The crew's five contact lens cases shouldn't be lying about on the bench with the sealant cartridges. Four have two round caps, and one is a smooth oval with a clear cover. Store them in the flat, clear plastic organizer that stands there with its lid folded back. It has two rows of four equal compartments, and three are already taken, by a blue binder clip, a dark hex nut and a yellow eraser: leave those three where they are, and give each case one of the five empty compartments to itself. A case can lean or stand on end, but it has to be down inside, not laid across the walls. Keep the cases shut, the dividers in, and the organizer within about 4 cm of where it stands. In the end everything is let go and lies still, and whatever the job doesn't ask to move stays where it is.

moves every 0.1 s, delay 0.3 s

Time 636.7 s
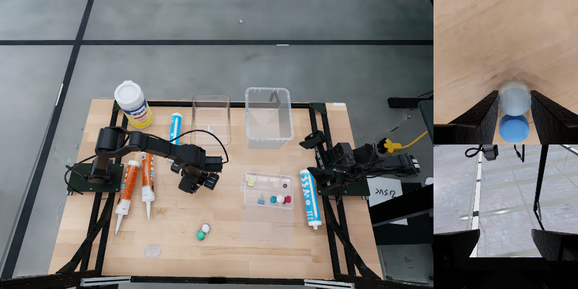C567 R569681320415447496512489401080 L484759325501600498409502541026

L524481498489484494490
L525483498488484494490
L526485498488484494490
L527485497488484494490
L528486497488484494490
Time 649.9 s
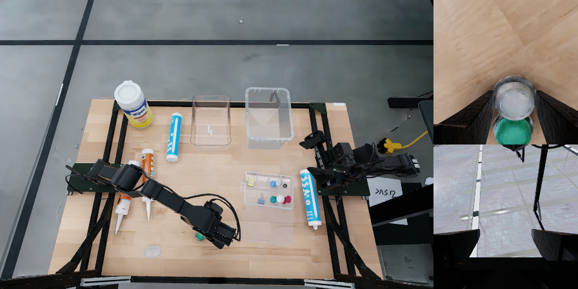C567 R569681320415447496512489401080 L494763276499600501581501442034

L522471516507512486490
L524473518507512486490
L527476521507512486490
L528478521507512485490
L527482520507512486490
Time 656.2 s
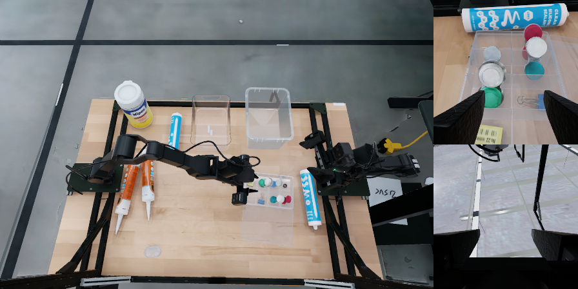C567 R569681320415447496512489401080 L542743314582557492491499400053

L472498485500498508500
L467499480500498510500
L478499486500499507500
L478499486500499507500
L473501484500499508500
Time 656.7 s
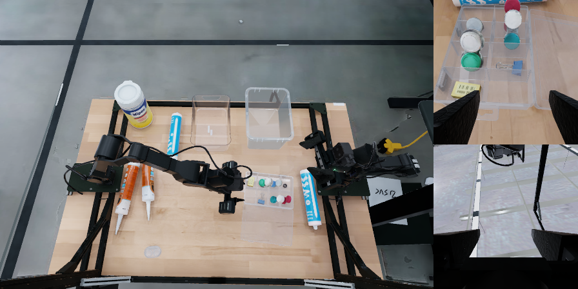C567 R569681320415447496512489401080 L528741306574567494494499400058

L468500480500499509500
L478500487500499507500
L478501486500499507500
L473501484499498508500
L468501480500498509500
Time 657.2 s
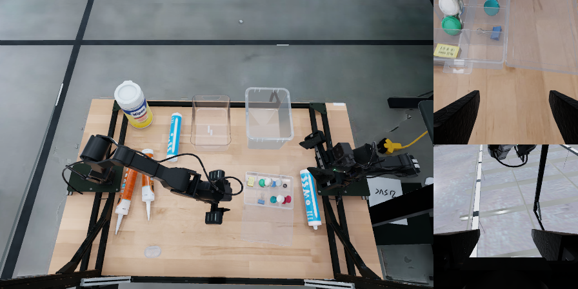C567 R569681320415447496512489401080 L515740297564577496495498400058

L478502487500499507500
L478502486500499506500
L474502483500498507500
L468503479500498509500
L478502487500499507500
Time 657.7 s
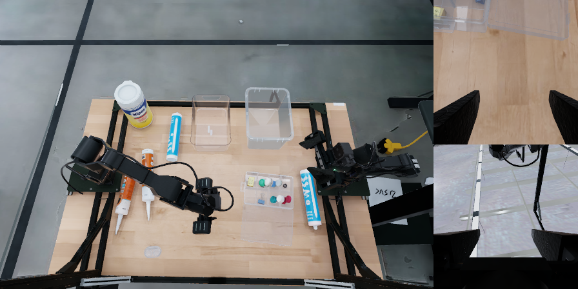C567 R569681320415447496512489401080 L503740290554584497498498400058

L479501486499499507500
L474503483500499508500
L468504479500499509500
L478503486500499506500
L479503486499498506500
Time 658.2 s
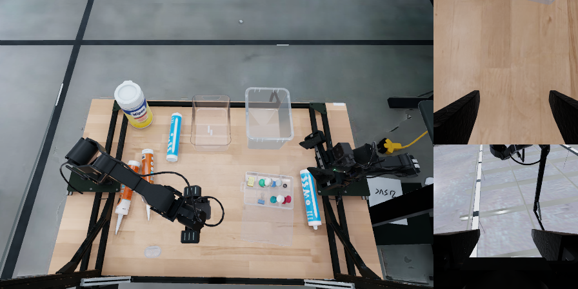C567 R569681320415447496512489401080 L490741283543590499500499400058

L474504483499498508500
L469505478500499509500
L479504486500499507500
L479505486500499507500
L475507483499498508500
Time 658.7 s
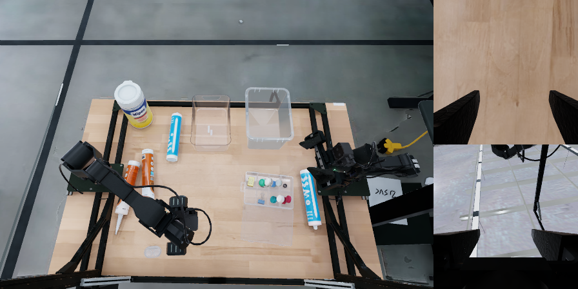C567 R569681320415447496512489401080 L478743275532595500503499400058

L468508479500499509500
L478506486500499507500
L479507487500499507500
L477509484499498508500
L474511482500498508500
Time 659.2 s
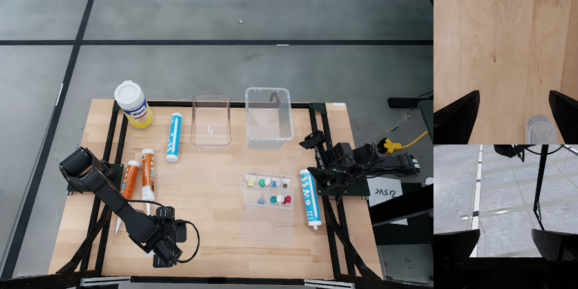C567 R569681320415447496512489401080 L465746267519598500505499400058

L479509485500499507500
L485509490500499504500
L489510493500499503500
L492511495500500503500
L493509495
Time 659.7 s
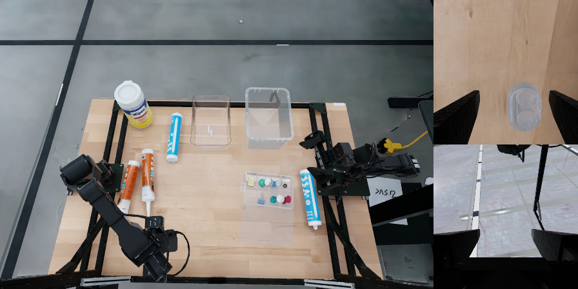C567 R569681320415447496512489401080 L453750259506600501508501400058

L494507497500500502500
L495505497
L496504497500499502500
L497504498
L497504497
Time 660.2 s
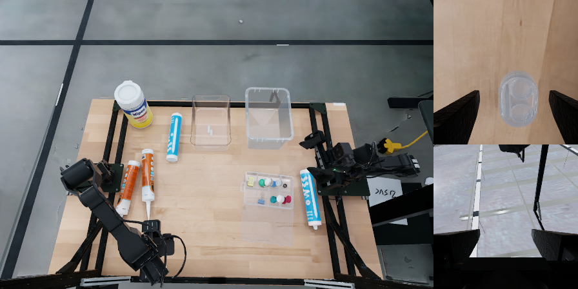C567 R569681320415447496512489401080 L450754257503600501508501400058

L497503498
L497504499500500501500
L498502499
hold
hold
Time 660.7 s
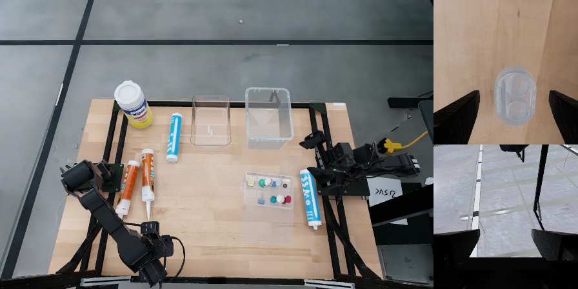C567 R569681320415447496512489401080 L448756256501600501509501400058

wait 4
L500507499500499500500
L499513498499498500500
L499515500
L499513500
L500508500
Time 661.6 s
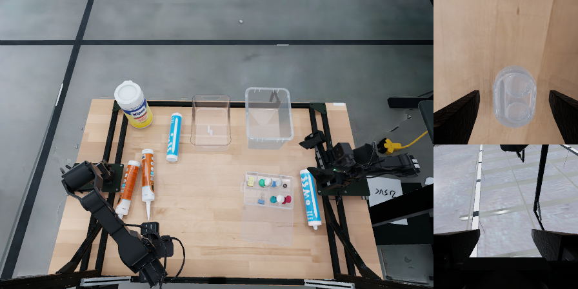C567 R569681320415447496512489401080 L448758255500600501509501400058

L500506501
L501503500500500500460
L500502500501500501460
L499501500501500501460
L499500501500500500461
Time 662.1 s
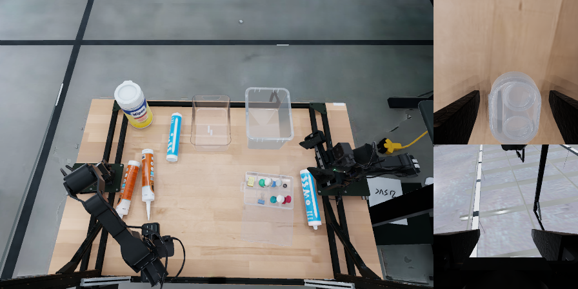C567 R569681320415447496512489401080 L448763255501600501511501401058

L500500501500500500461
L500501500500500500461
L501492501
L503482502500500498490
L514471507500501492490
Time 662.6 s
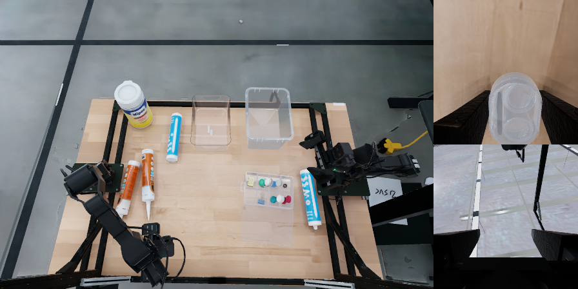C567 R569681320415447496512489401080 L447763255500600501511501401040

L522465512500502488490
L529469515500502487490
L530476515500502488490
L529481516500502489490
L520487510500501493490
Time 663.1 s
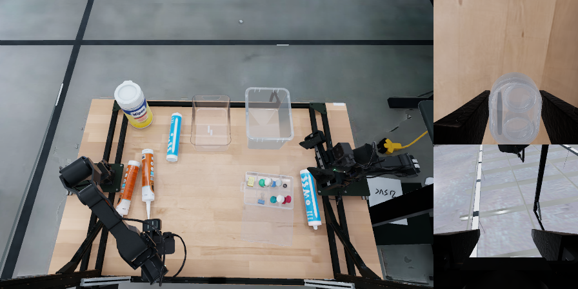C567 R569681320415447496512489401080 L453752258510599501509500400040

L521490511500501493490
L526488514500502490490
L532486518500502489490
L521491512500502493490
L521493511500501493490
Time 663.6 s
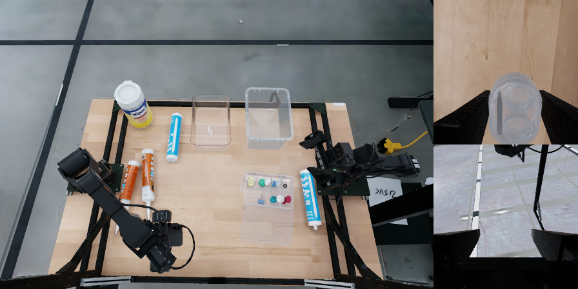C567 R569681320415447496512489401080 L464746264523597501507499400040

L527492515500501490490
L533490519500502489490
L522493512500502492490
L521495512500501493490
L527494515500501491490
